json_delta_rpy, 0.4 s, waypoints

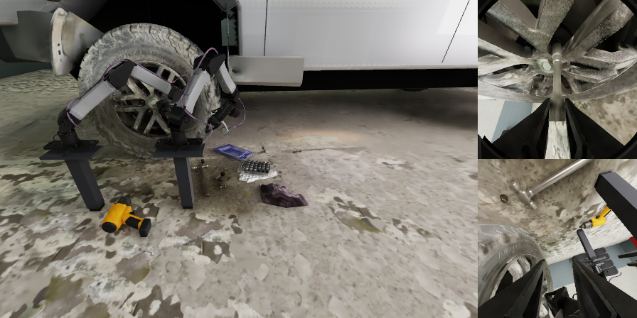R 268 -328 297, -14 66 -73, -96 8 26, 39. L 361 -68 399, 79 56 -27, 1 -45 -89, 21. Camera -878 -454 789, 86 -4 -51, -4 -100 0

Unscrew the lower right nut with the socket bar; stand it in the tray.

{"right": {"position": {"x": 0.0, "y": 0.0, "z": 0.1}, "grip": 0.45}, "left": {"position": {"x": 0.8, "y": 4.8, "z": 3.3}, "rotation": {"roll": -8.0, "pitch": -1.0, "yaw": 0.2}, "grip": 0.00}}
